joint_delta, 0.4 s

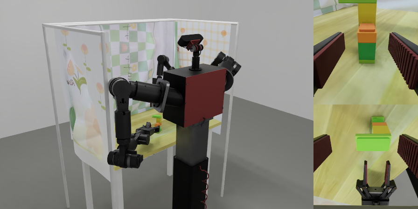R joints -49 91 109 -97 25 136 87, 431 -149 170, -12 22 -97, -87 -50 -1, 80. L joints 93 104 -53 -90 1 3 3, 340 -51 75, 49 -85 -21, -87 -50 0, 55. Camera -1040 1084 895, 72 -60 -34, -64 -77 0

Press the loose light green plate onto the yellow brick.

done
